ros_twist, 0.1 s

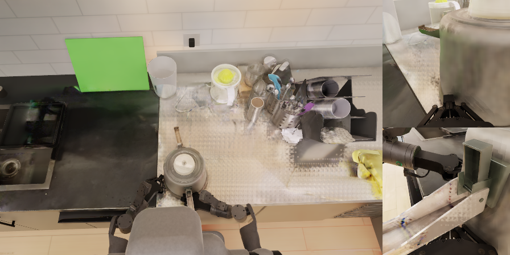R 279 0 44, 33 92 -23, 94 -34 -1, 0. L 382 89 58, 82 -54 -20, -55 -83 0, 0. Camera 4 -46 1222, 47 0 -88, -3 -100 -1

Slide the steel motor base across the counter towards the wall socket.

right_twist: {linear: {x: 0.024, y: -0.022, z: 0.001}, angular: {x: 0.00, y: -0.01, z: 0.07}}
right_gripper: {position: 0.000}
left_twist: {linear: {x: 0.030, y: -0.019, z: 0.003}, angular: {x: 0.04, y: 0.03, z: -0.03}}
left_gripper: {position: 0.000}
